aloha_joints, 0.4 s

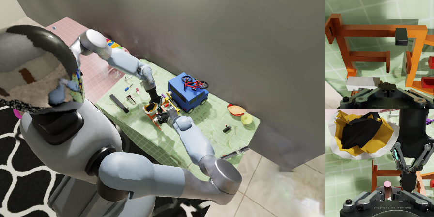R joints 2 46 -68 95 50 -12 -19, 426 42 98, 14 75 -65, 98 -18 0, 11. L joints -25 -62 105 -66 117 15 -45, 464 40 57, -18 -65 -74, 98 -21 -5, 0. Camera -15 -393 1122, 41 36 -84, 67 -75 0
[-0.443, -1.086, 1.827, -1.157, 2.039, 0.268, -0.792, 0.00, 0.034, 0.802, -1.189, 1.664, 0.874, -0.216, -0.328, 0.11]

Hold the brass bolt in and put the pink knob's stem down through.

[-0.443, -1.086, 1.827, -1.157, 2.039, 0.268, -0.792, 0.00, 0.024, 0.811, -1.197, 1.644, 0.865, -0.208, -0.326, 0.00]
